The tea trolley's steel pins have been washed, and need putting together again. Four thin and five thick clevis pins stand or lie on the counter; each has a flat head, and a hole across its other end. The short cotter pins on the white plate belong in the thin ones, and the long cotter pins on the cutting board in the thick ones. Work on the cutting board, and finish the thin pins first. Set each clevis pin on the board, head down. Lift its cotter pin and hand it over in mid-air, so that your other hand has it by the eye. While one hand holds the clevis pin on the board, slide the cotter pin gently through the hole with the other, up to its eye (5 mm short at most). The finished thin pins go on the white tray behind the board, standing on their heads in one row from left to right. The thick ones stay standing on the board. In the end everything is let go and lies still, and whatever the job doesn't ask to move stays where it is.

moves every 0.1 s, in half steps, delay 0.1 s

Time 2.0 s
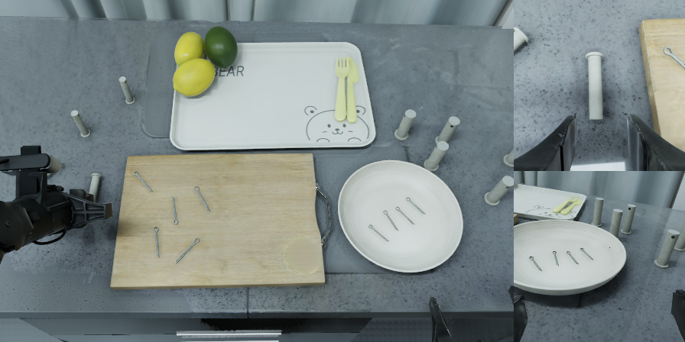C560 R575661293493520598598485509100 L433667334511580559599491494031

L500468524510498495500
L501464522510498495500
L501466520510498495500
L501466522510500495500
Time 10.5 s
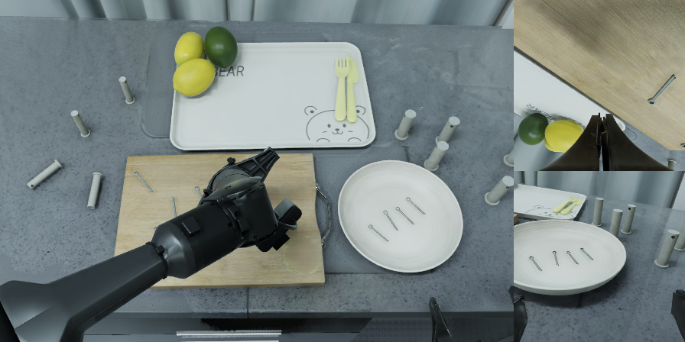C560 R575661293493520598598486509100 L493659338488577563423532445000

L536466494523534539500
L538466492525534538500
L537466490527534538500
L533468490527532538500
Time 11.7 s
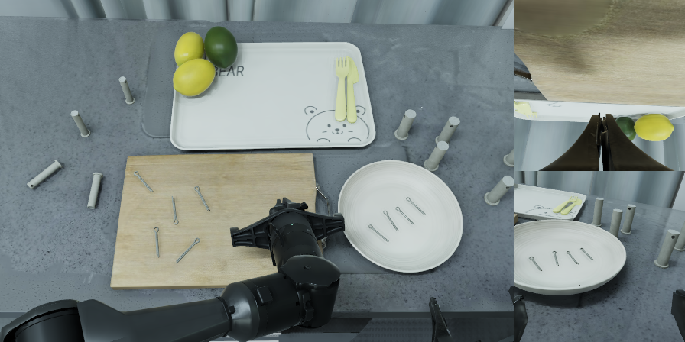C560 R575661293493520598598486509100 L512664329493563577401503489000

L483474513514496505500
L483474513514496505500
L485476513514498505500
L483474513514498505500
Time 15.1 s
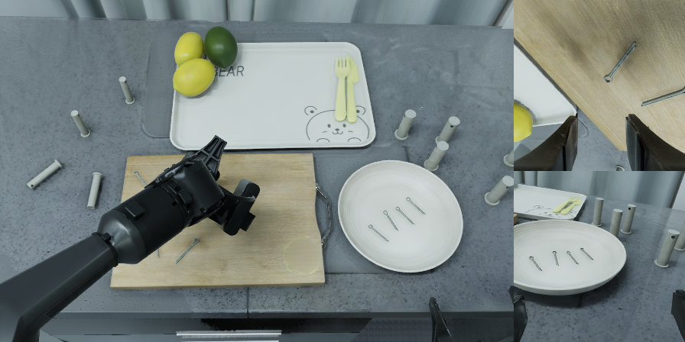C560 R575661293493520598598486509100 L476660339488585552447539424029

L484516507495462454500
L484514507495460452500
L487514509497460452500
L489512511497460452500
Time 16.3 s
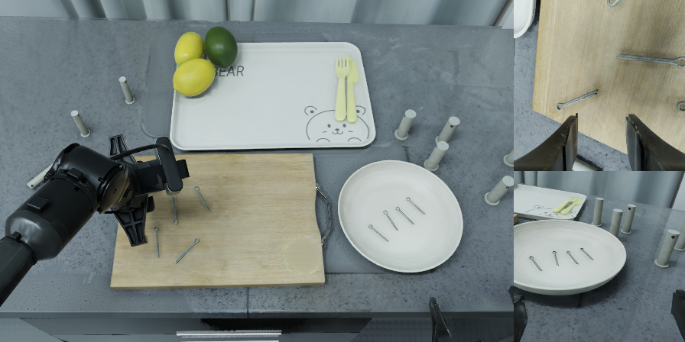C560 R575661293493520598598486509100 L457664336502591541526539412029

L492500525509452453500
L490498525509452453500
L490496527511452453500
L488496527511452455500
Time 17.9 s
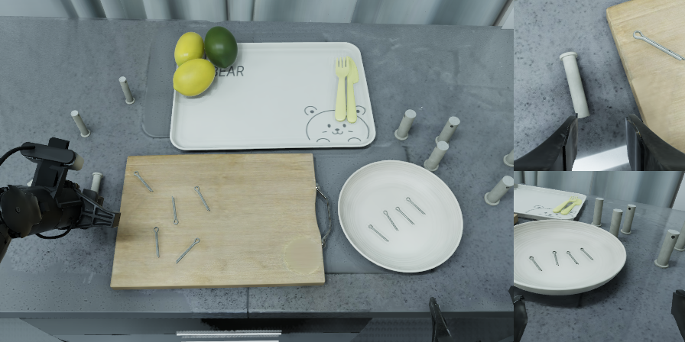C560 R575661293493520598598486509100 L437666333513584552596502473029

L480490537517466477500
L484490537517470479500
L482492535517470481500
L480494537517470481500
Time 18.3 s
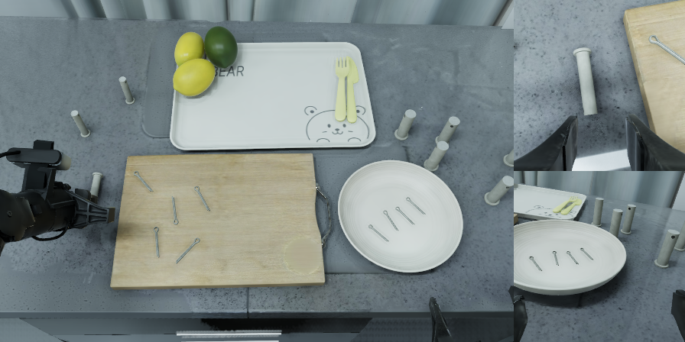C560 R575661293493520598598486509100 L434666333513583555599496484029

L484494537515474483500
L488492537515478485500
L490490537515482487500
L492490537515482487500
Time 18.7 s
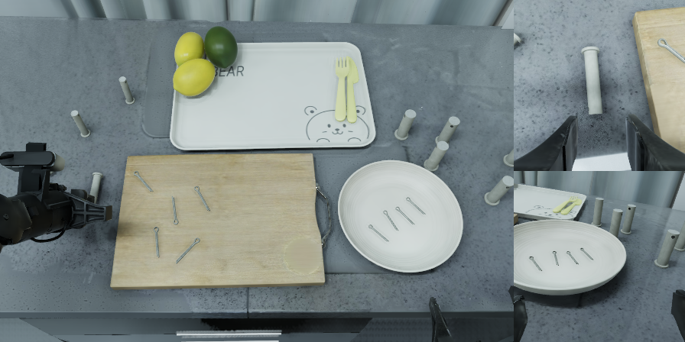C560 R575661293493520598598486509100 L433666333512582556599493488029

L492490537513484489500
L492490537513484489500
L492492533511486491500
L494492526510488493500
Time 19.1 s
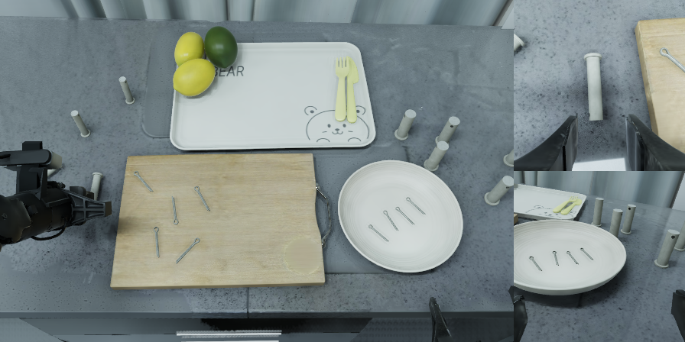C560 R575661293493520598598486509100 L433666335513581558599491492029

L495492518508494497500
L497494510506496500500
L498496506
hold
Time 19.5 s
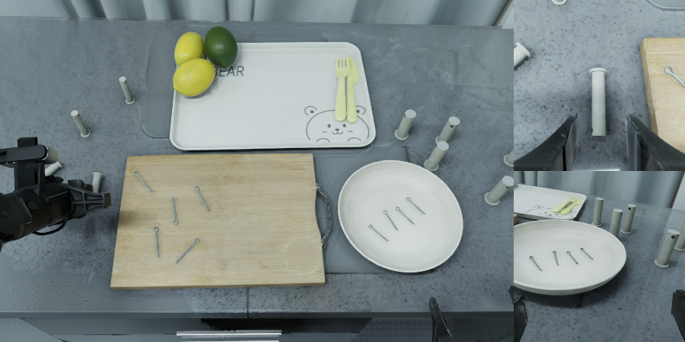C560 R575661293493520598598486509100 L432665338512578561599489495029

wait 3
L502506502
L502512504
L502516504
L502520504
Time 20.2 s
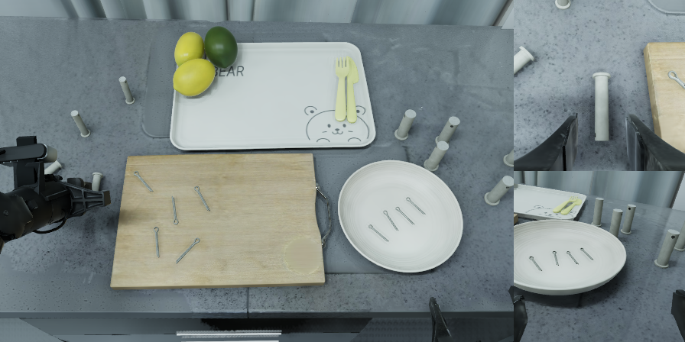C560 R575661293493520598598486509100 L432666339511578562599489496029

L504522502498504498500
L506522504
L506518502
L504518500
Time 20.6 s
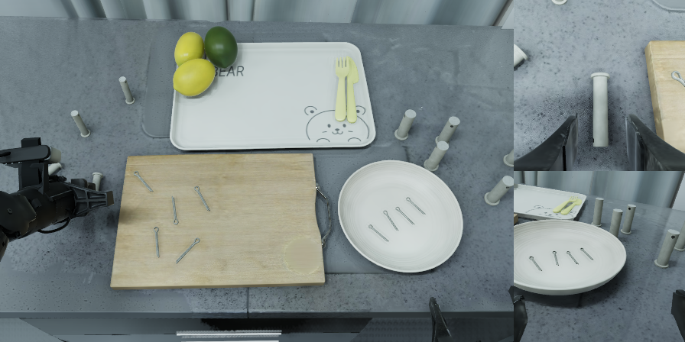C560 R575661293493520598598486509100 L432669340512578562599488496029

L502518500
L502520500
L504522500
L504522500
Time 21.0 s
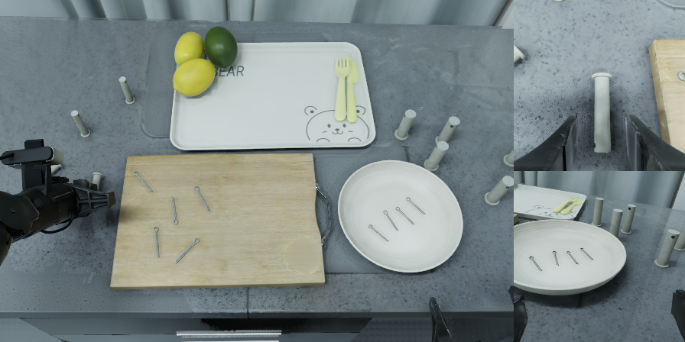C560 R575661293493520598598486509100 L432671341512578562599488496029

L504522500
L504520500
L506522500
L506518498
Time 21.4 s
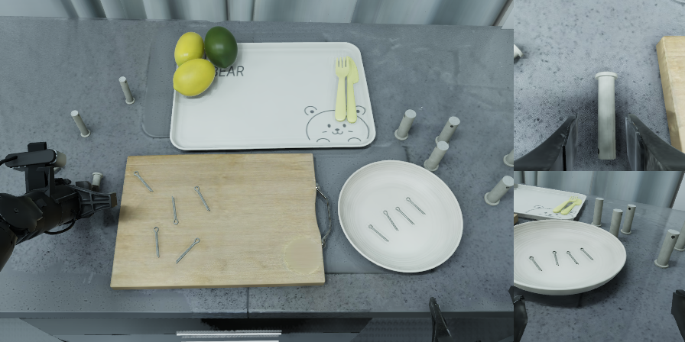C560 R575661293493520598598486509100 L432674342512578562599488497029

L506518498
L506518498
L506518496
L508516493
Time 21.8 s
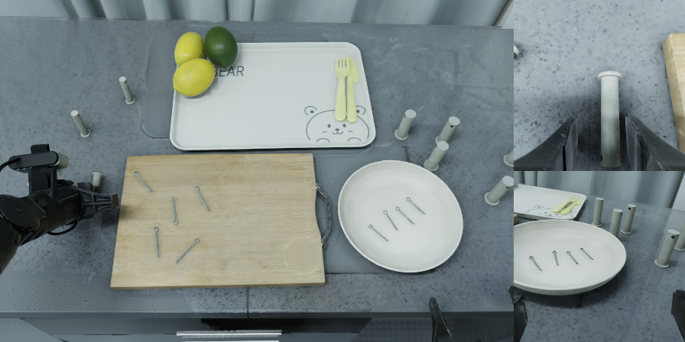C560 R575661293493520598598486509100 L432676343511577562599488497029

L507510491
L507506491
L507506491
L507504491
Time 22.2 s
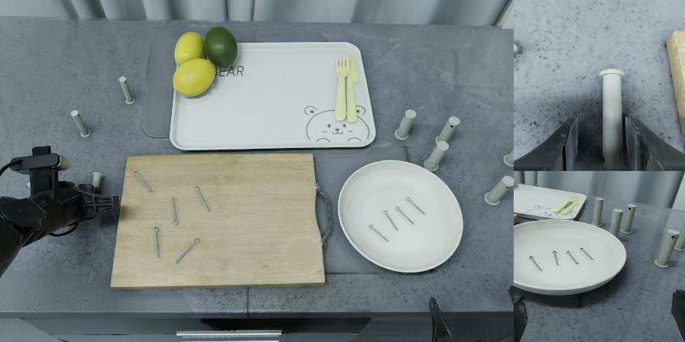C560 R575661293493520598598486509100 L432677343511577562599488497029

L507504491
L508504493
L508502493
L508502495
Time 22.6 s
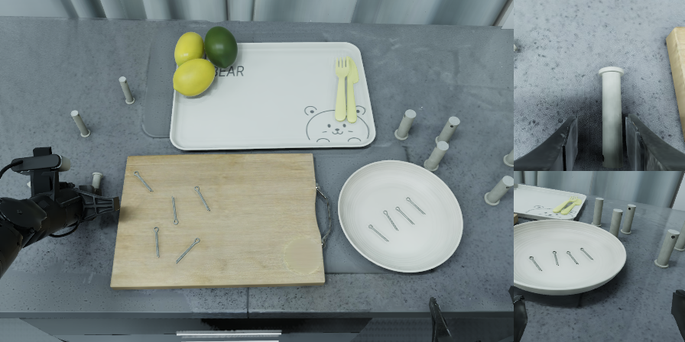C560 R575661293493520598598486509100 L432678342511577562599489496029

L506502496
L506502496
L504502496
L504502496
L504502496
L502502498
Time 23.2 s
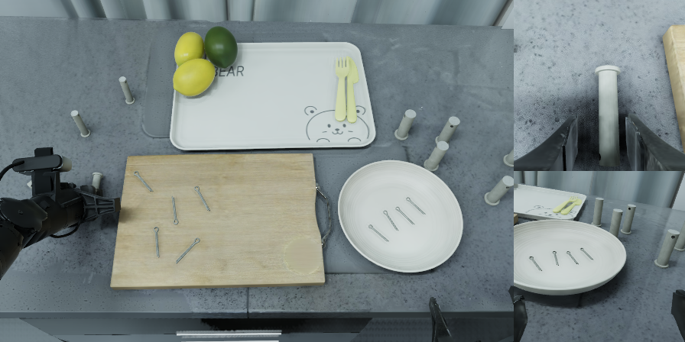C560 R575661293493520598598486509100 L432678342512578562599488495029

hold
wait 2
L500502498498498502471
L500502498500498502471
L500500500500498500485
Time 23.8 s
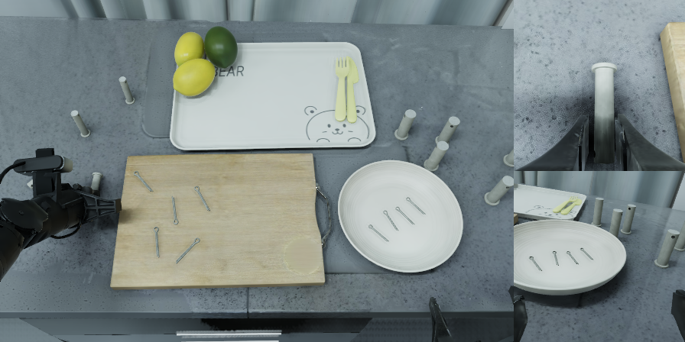C560 R575661293493520598598486509100 L433678342512578561599488495014

L496500502500500502488
L496500502500500502488
L496500502500500502488
hold
hold
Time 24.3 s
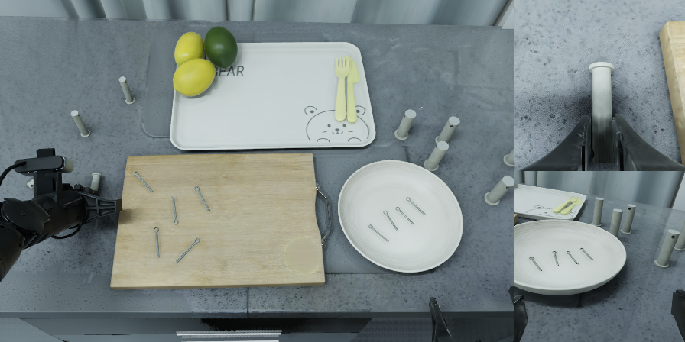C560 R575661293493520598598486509100 L433678342512578561599489495012

hold
hold
L509466507500498494490
L519434515499498486490
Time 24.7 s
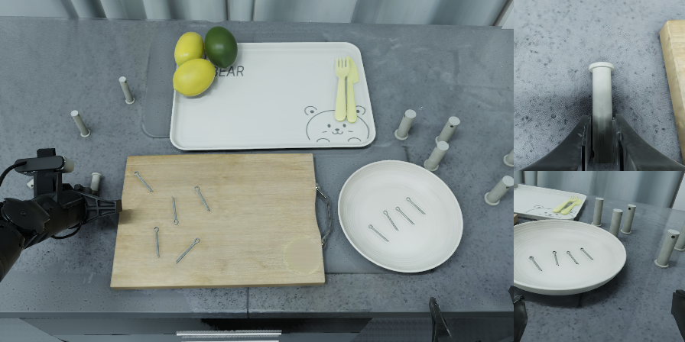C560 R575661293493520598598486509100 L433678341512578561599489495012

L539418521496492474490
L554410527496486464490
L562426524491482460490
L563438520487480459490
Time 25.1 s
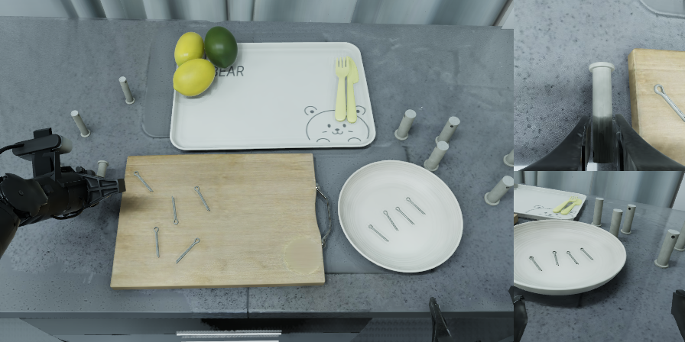C560 R575661293493520598598486509100 L439669344520580557597475501012

L563452518483478459490
L563462516481478459490
L565466514481478459490
L567466512479478459490
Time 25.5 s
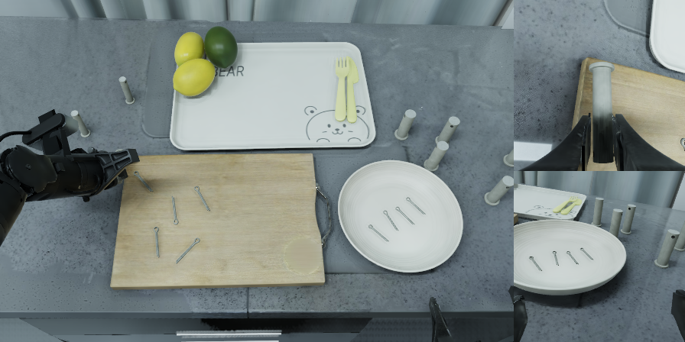C560 R575661293493520598598486509100 L448664346530581550589457516012

L571468509477478459490
L573468507477478459490
L574470505475478460490
L576470503475480460490
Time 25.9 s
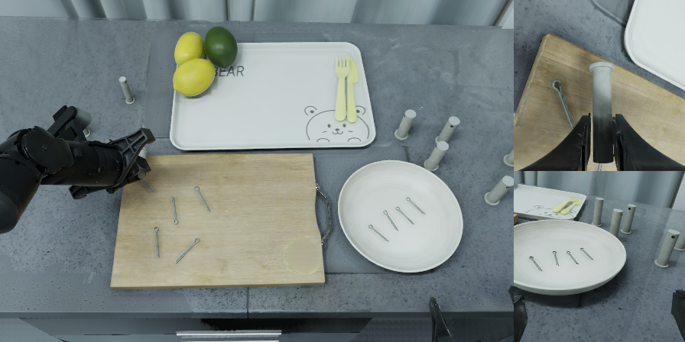C560 R575661293493520598598486509100 L458663346539582542577445534012

L578468501473480460490
L580468497471480460490
L580468495469480460490
L580468493467482462490
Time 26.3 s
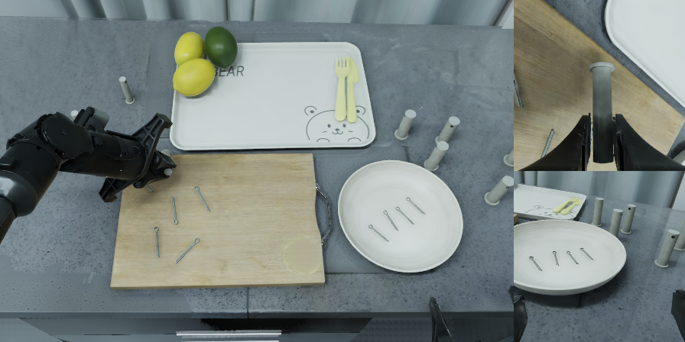C560 R575661293493520598598486509100 L469662346549580534561441552012

L582468491465482462490
L583468486465484462490
L583468482464484464490
L583466481462484464490
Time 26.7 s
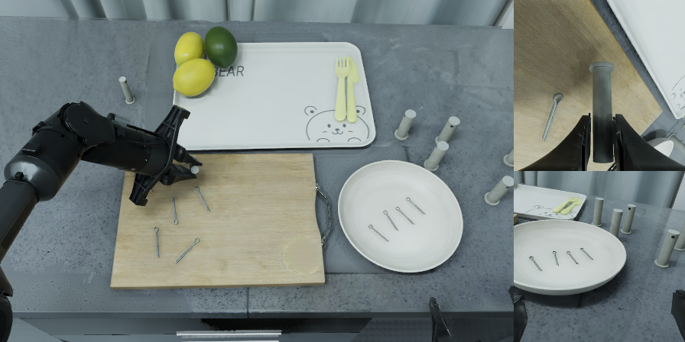C560 R575661293493520598598486509100 L479662346558578524545445570012

L583466479460484465490
L584464474460486465490
L584464472458486467490
L584462470458488467490
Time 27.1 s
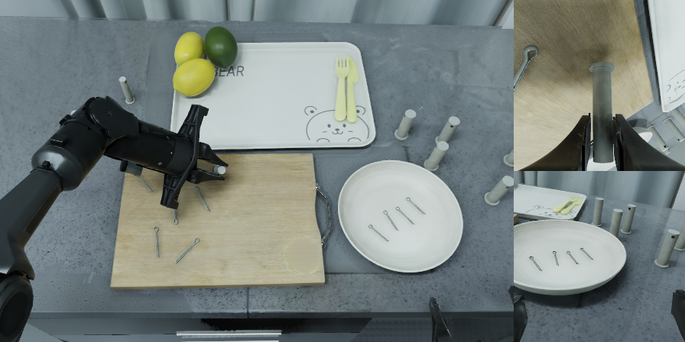C560 R575661293493520598598486509100 L490663344566574514530457585012

L582462469456488467490
L582462467456490469490
L578460465456490469490
L574460465458492471490
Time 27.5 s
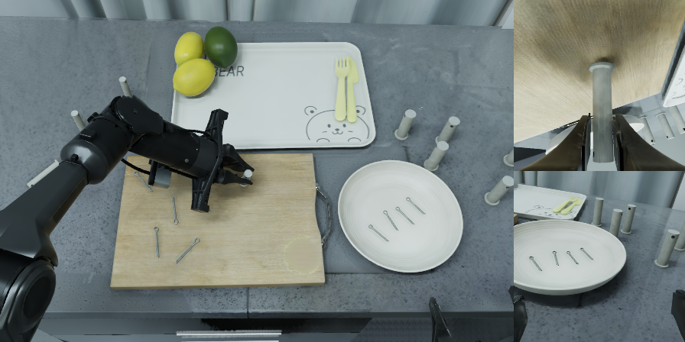C560 R575661293493520598598486509100 L501664342572569504518475595012

L556460468468496476490
L548464469473498480490
L544466467475500482490
L540468467477500481490
